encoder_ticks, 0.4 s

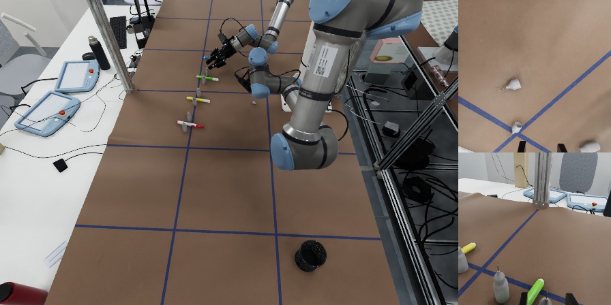R joints 21 -67 81 -26 56 46, 542 -161 72, 80 29 -52, 35 -94 2, 47. L joints -20 -115 -103 -125 -113 -132, 267 42 104, -9 -48 -87, 71 -65 28, 40. Camera 383 1114 1006, 2 -57 -82, -100 -3 0
2291,1290,2968,1753,2688,2567,47,1823,743,875,624,758,546,40

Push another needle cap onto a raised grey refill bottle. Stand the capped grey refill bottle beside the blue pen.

2292,1247,3020,1752,2712,2540,47,1832,677,889,795,732,695,40
